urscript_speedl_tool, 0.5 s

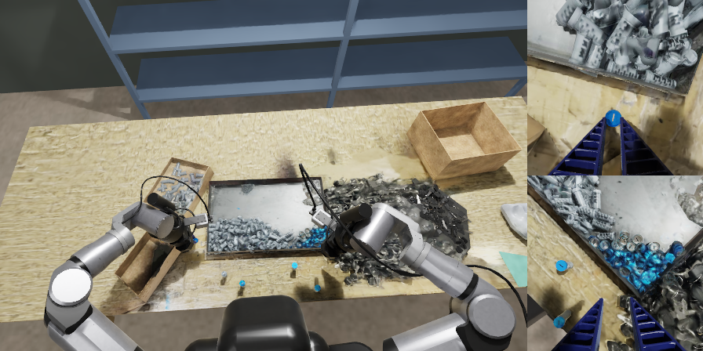R 171 985 293, -31 93 19, 65 6 75, 31. L -273 1090 340, 27 96 9, 31 0 -95, 18. Camera 1105, -2 88 48, 100 2 0

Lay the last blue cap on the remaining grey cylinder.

speedl(in_tool([0.000, 0.000, 0.000, 0.00, 0.00, 0.00]), a=5) # right
rq_move(176) # right
speedl(in_tool([0.028, 0.028, -0.067, -0.02, -0.01, 0.06]), a=5) # left
rq_move(220) # left
